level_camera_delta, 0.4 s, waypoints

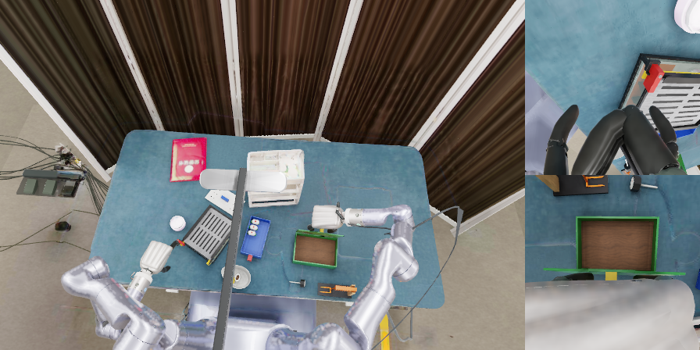R 226 1160 362, 3 96 -27, -99 6 12, 47, tips -16 93 120, -32 128 144, -31 74 86, -43 74 67, -58 71 57. L -323 1219 278, 47 88 8, 32 -25 91, 77, tips 26 81 134, 44 143 145, 34 77 77, 47 83 63, 62 81 51. Camera 1320, 1 89 45, 100 -1 0

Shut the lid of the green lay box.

R501500502501500500453t505506486i502480494 L500500500500500499502i500500500
